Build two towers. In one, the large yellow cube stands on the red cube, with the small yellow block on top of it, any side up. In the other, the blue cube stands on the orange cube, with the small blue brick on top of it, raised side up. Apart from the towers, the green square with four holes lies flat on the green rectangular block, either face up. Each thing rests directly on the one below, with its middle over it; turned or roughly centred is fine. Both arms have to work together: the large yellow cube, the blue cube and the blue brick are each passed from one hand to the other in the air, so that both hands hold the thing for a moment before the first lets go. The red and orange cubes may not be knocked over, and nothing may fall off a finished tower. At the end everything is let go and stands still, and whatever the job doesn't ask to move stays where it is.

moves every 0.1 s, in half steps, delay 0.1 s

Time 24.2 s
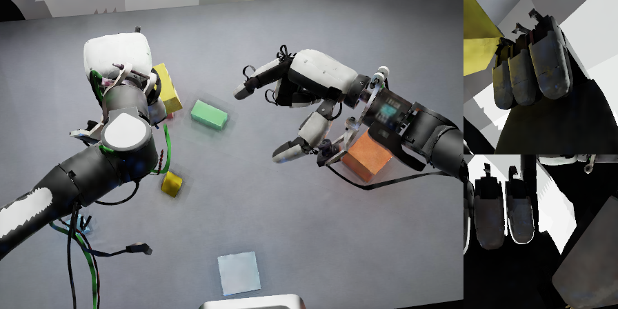C575 R512701317411499454546500411089 L468712335553583518467500594057

R498502494 L487502519497502508490
R498502496 L491502517
L489502515498500504490
L487504513498500506490
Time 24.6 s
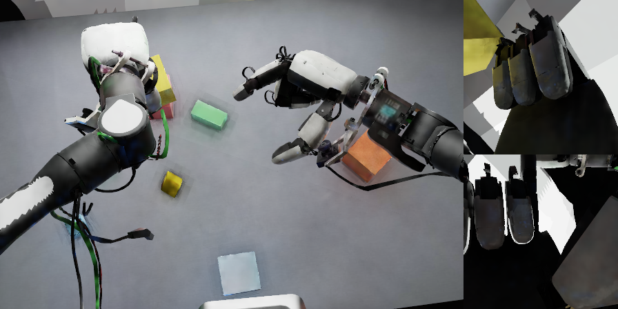C575 R512701317411499454546500411089 L466712338550585516468500595057

L489502515500500506490
L493502512
L496500506
L496500502
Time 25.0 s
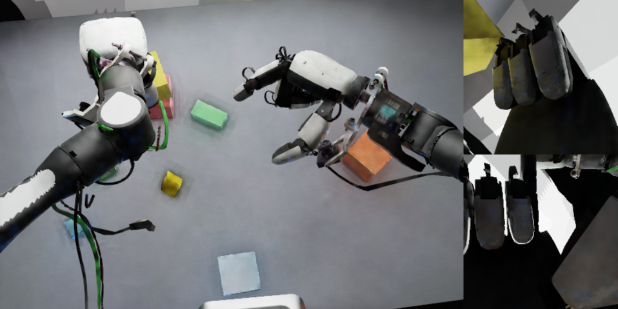C575 R512701317411500454546500411089 L464712340548586516468500595057

L496500502
L496500502
L496500502
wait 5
R523482508 L500514502
R547464515 L500530506
R543470519 L500526502
R550466526504504498500 L502518498
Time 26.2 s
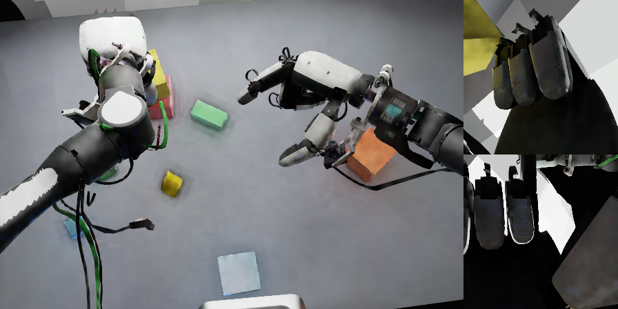C575 R515699316412499452548499412089 L464715341547587516468500595057

R555460522 L502510500
R560452524 L502512500
R546468523504506500500 L502510498498500500532
R525486516504506500500 L500506498498500500532
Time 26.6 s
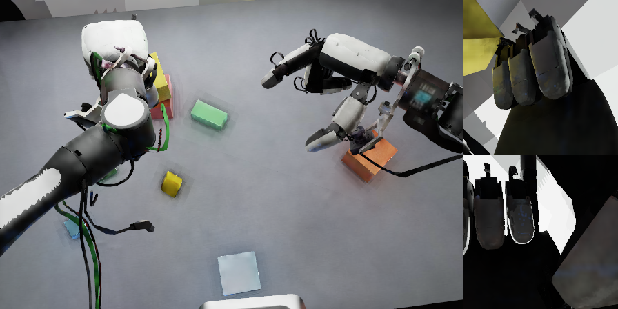C575 R524692320412499452548499412089 L464717341547587516468500595057

R506498504 L502504500500500500525
L500502500500500500514
L496472498500500500509
L490442495500500498506
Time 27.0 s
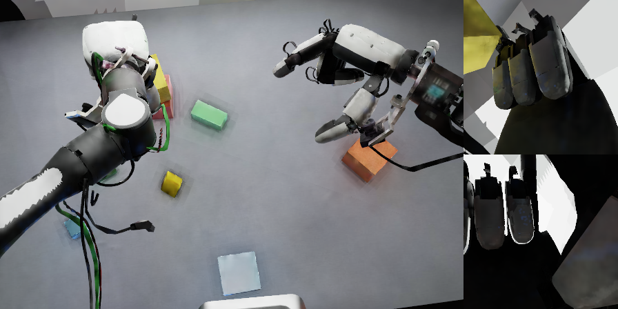C575 R527691322411500454546500411089 L464717341547587515469501595078

L490442499502500498505
L486452499506510496500
L488462493506522494500
L487466487510532495500
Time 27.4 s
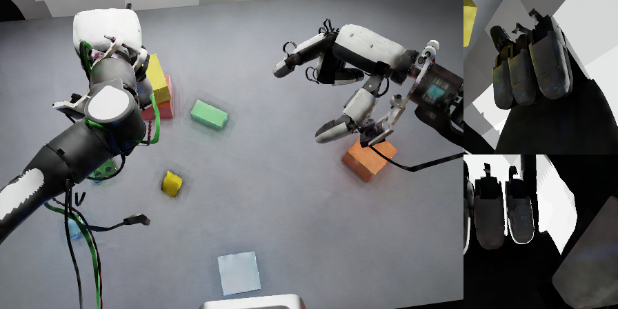C575 R527691322411500454546500411089 L463708341549586514474499597079

L483470487512534495500
L480482478510536499500
L478486474508538499500
L476494470506538500500
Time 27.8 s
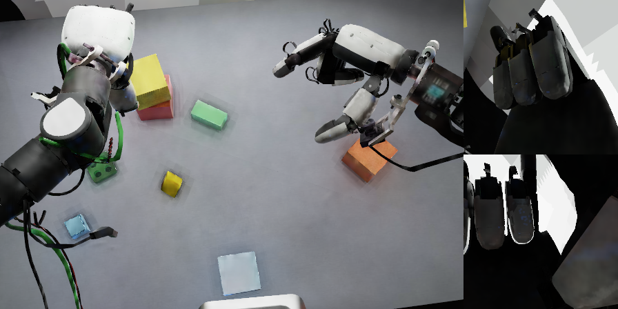C575 R527691322411500454546500411089 L461702339553584508498492600080

L474496468506538502500
L472502466504538504496
L474506466502538504500
L474512466502536504500
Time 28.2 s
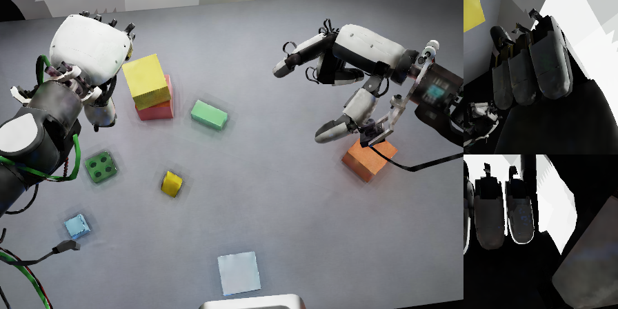C575 R527691322411500454546500411089 L458702333552586496526488596080

L474514468502536504500
L472518468500538506500
L472522470497538508500
L472526472497538508495
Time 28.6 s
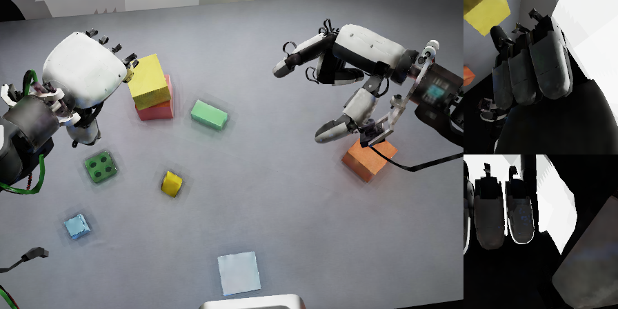C575 R527691322411500454546500411089 L455705327546587484551488585080

L476528472498538506495
L476530474496536506494
L480532474492536503500
L484536477492538503495
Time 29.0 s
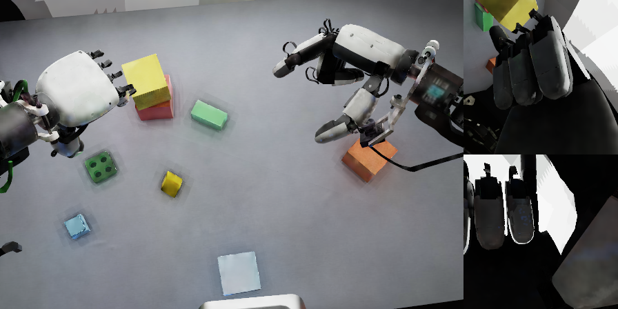C575 R527691322411500454546500411089 L450710322537589472572493569075

L488538479492540503500
L486552477490534503500
L488560477488526503500
L489550481490516503500
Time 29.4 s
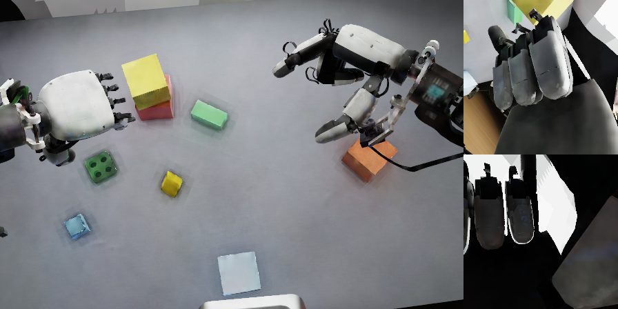C575 R527691322411500454546500411089 L447718317526588459587498550072

L495542488496508502500
L497538492
L497538490
L497534490
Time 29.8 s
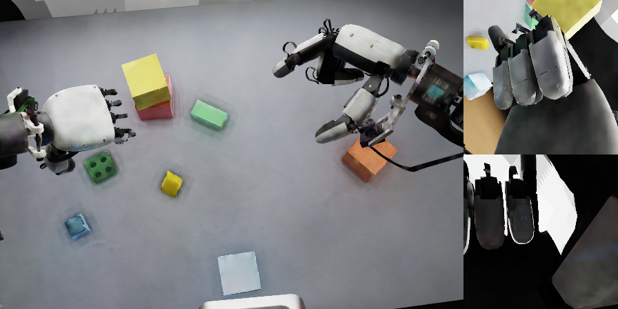C575 R527691322411500454546500411089 L446726315523587456589499545072

L499526492
L498522494
L498520494
L498518494
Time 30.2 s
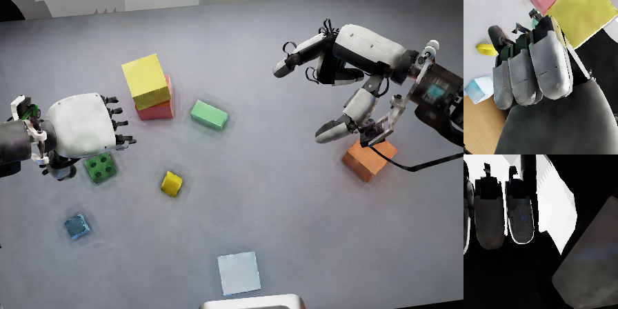C575 R527691322411500454546500411089 L445730314523587456589500545072

L498518494
L498516494
L500512496
L500506498
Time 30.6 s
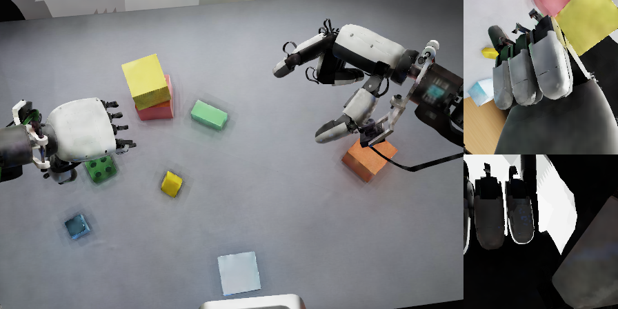C575 R527691322411500454546500411089 L445733313522587456589500545072

hold
hold
hold
L502508496498498500500
L500514494498496500500
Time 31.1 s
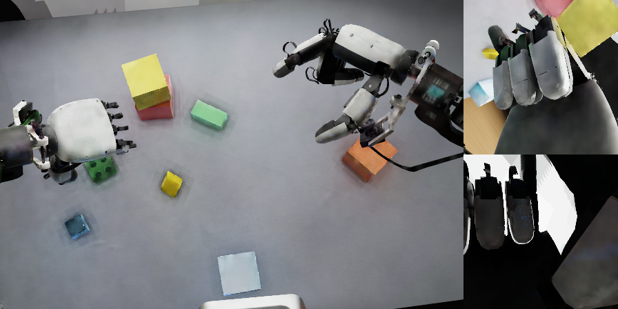C575 R527691322411500454546500411089 L445733313523587456589500545072

L500520494
L500522496
L502522496
L500518498
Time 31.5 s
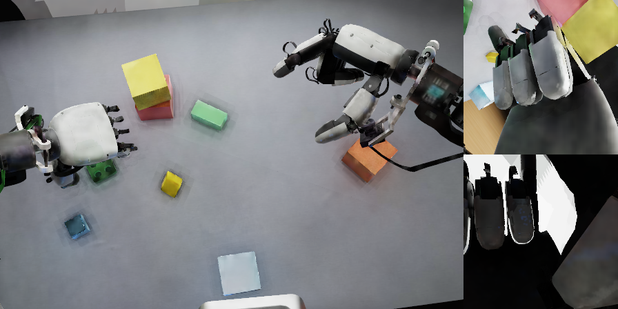C575 R527691322411500454546500411089 L445737312523586456588500547072

L500514498
L500514500500500500488
L500514500500500500488
L500510498500500500492
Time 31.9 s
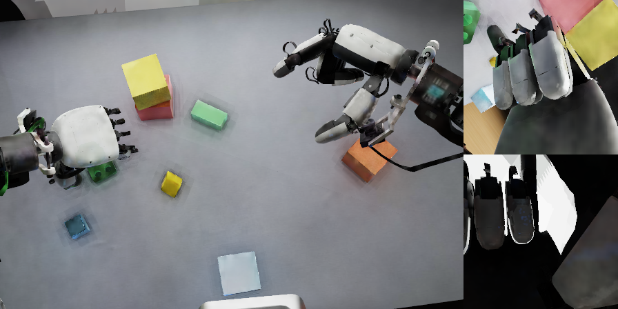C575 R527691322411500454546500411089 L445739312523587456588500547066

L500506498500500500491
L500506498500500500493
L498504498500500502495
L496504498
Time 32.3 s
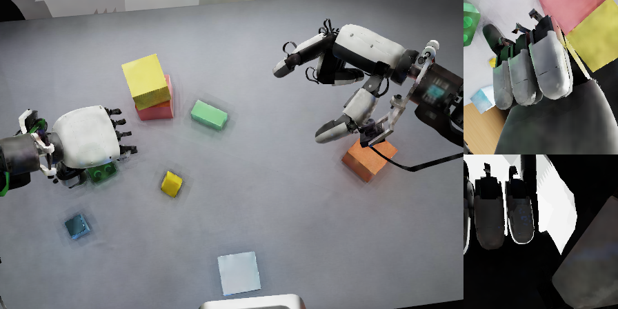C575 R527691322411500454546500411089 L445740313525586456588499547056

L498504498
L496504500
L496504500
L496504500
L498504498
L498504498
L496504500
L496504500
L496504500
L498504498
L498504498
L496504500
L496506500500500502495
L498508500500500502495
L498508498500500502462
L498508498500500502464
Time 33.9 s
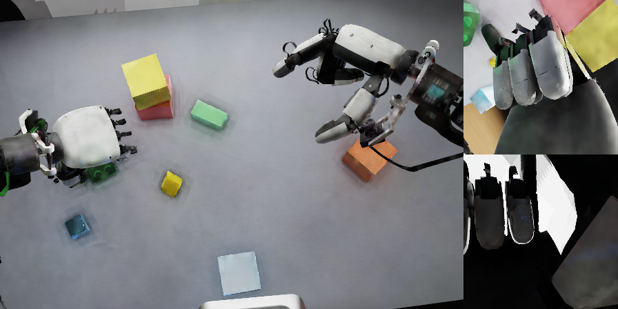C575 R527691322411500454546500411089 L446740313525586456588499547048

L496508498498500502475
L496506496498500502478
L496506498500502502478
L496506496500502502478
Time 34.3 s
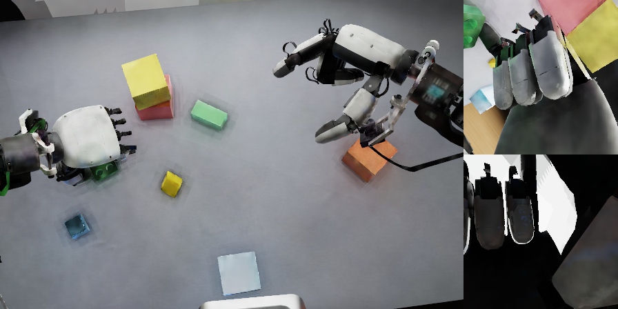C575 R527691322411500454546500411089 L446740313525586456588498547040

L496506496
L496506496
L496506496
L496506496
L498472498
L498438498
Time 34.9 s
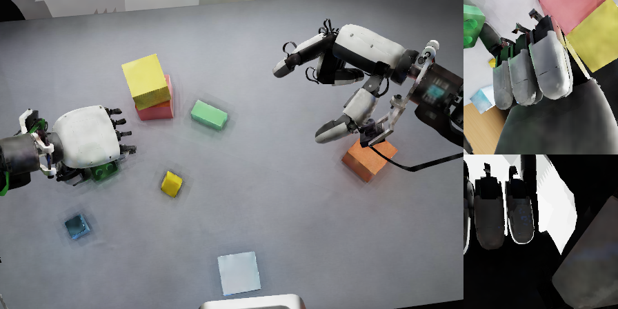C575 R527691322411500454546500411089 L446740313524586456588499547040

L506398504
L513370517504496496490
L526370524506496496490
L540378527506498494490
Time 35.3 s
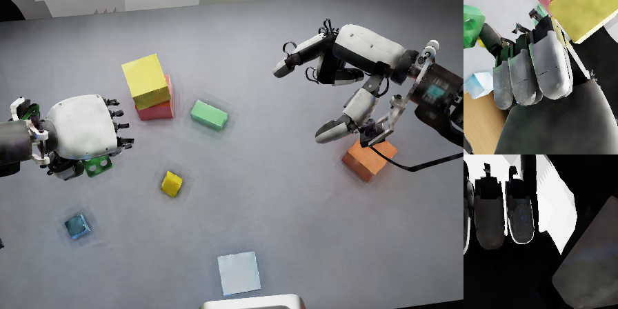C575 R527691322411500454546500411089 L446724312521586453589504546040

L550400528517492489490
L558416528527486484490
L551440518525478484490
L543454513525472488490
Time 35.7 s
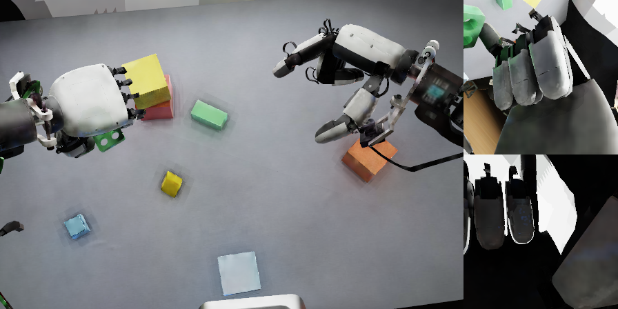C575 R527691322411500454546500411089 L455708318528589465585494552040

L547464513519468491490
L555470512513466493490
L569478519506464496490
L579484520500464500490
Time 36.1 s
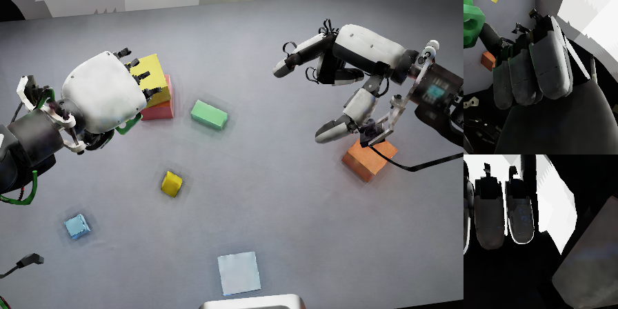C575 R527691322411500454546500411089 L462702323536592484571484569040

L561490513500480500490
L567498513496482504490
L569508521491472507490
L575520522483470513490
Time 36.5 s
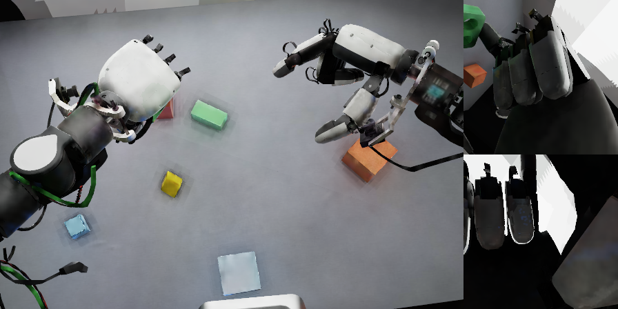C575 R527691322411500454546500411089 L471703327535593491556487582040

L583524518483478515490
L573538519487488509490
L563548523494496504490
L553552520
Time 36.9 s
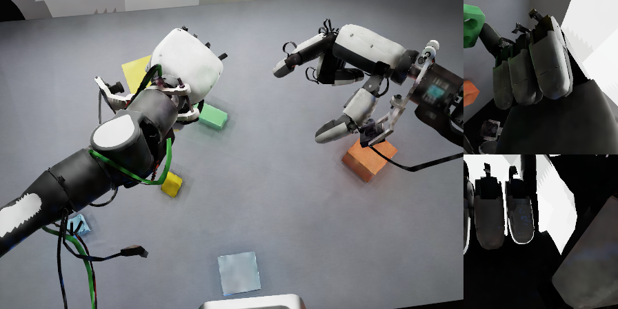C575 R527691322411500454546500411089 L484709331528595487546498589040

L533538512496500500490
L523532508
L518532505
L514530505
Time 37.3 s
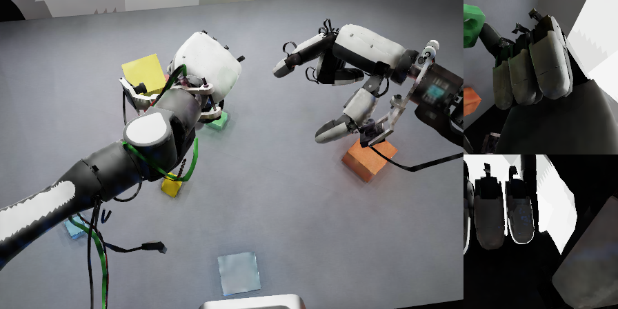C575 R527691322411500454546500411089 L489717333527595486545500589040

L514528503
L512520503
L512514503
L510512503
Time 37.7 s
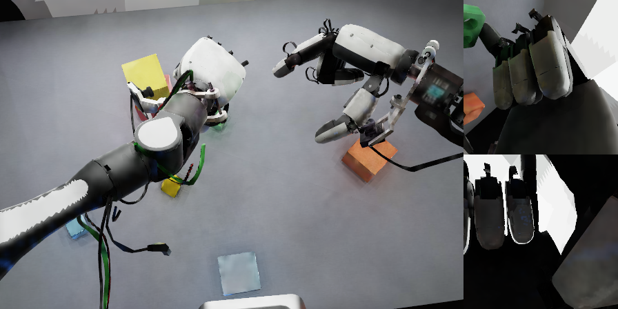C575 R527691322411500454546500411089 L491722334526595486545501589040

L510510503
L508510503
L510510503
L508504503
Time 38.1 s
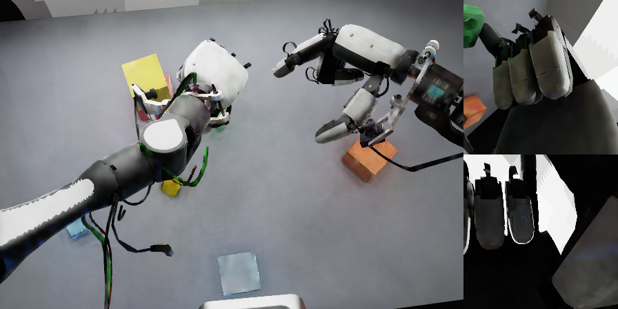C575 R527691322411500454546500411089 L491725334526595486545501589040

L506500500
L504496500
L504496500
L504496500
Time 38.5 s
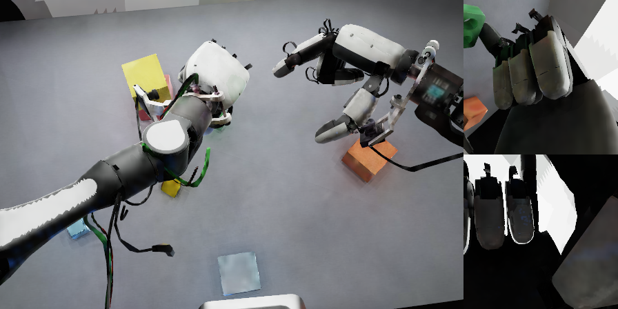C575 R527691322411500454546500411089 L492726334526595486545501589040

L504494500
L504496500
L504494500
L504494500
L504494500
L504494500
L504494500
L502496500
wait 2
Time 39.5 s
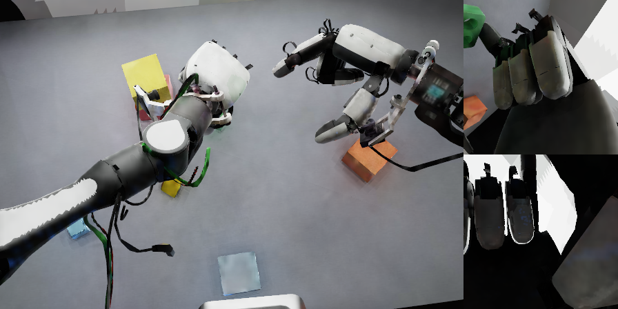C575 R527691322411500454546500411089 L492726334527595485545501589040

hold
L498516502
L496536504
L494538502
L496530498
L502516498500500502526
